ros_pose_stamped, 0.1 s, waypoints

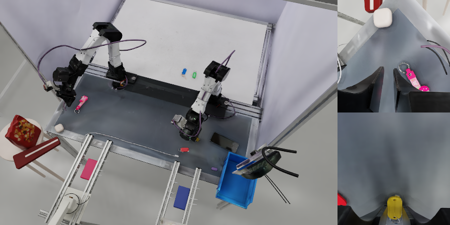R -274 -263 15, 2 6 -100, 98 -21 0, 22. L -333 477 122, -67 31 -68, 63 71 -30, 15. Camera -797 -288 1351, 42 14 -89, 30 -95 -1
right_pose: {position: {x: -0.2739, y: -0.2631, z: 0.0153}, orientation: {x: -0.778, y: -0.627, z: -0.028, w: 0.019}}
right_gripper: {position: 0.0218}
left_pose: {position: {x: -0.3332, y: 0.4773, z: 0.1220}, orientation: {x: -0.379, y: -0.834, z: -0.001, w: 0.401}}
left_gripper: {position: 0.0148}

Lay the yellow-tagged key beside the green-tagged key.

right_pose: {position: {x: -0.2722, y: -0.2600, z: 0.0261}, orientation: {x: -0.776, y: -0.629, z: -0.033, w: 0.022}}
right_gripper: {position: 0.0000}
left_pose: {position: {x: -0.3332, y: 0.4770, z: 0.1217}, orientation: {x: -0.379, y: -0.833, z: -0.001, w: 0.402}}
left_gripper: {position: 0.0160}
